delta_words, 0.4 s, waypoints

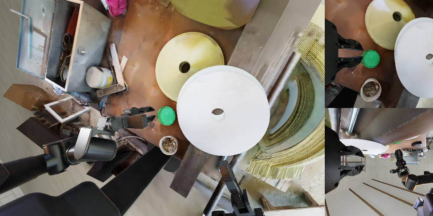R 12 516 -256, -46 0 89, -1 -100 0, 27. L -328 624 -102, 24 97 5, 11 3 -99, 21. Camera 707, -39 91 -11, 92 40 0

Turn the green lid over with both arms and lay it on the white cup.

R right 0 open 1 L right 33 down 54 near 25 tipnear 2 ccw 1 open 1
